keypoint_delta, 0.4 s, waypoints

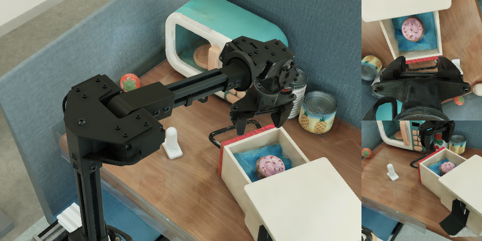R 120 611 557, -3 99 16, -97 1 -25, 52. Camera 763, 0 74 68, 100 0 0

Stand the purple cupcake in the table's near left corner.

R517536492487500512494499492
